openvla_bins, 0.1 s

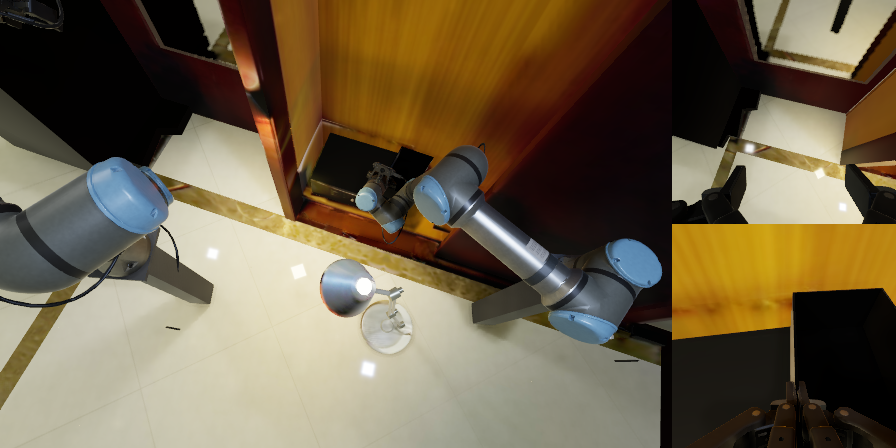R 210 -207 1493, 36 -42 83, 88 44 -16, 4. L -638 -429 769, 3 -13 99, 100 7 -2, 88. Camera 1545, 1 -37 -93

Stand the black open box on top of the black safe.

111 123 130 128 127 125 1 128 128 128 128 128 128 255
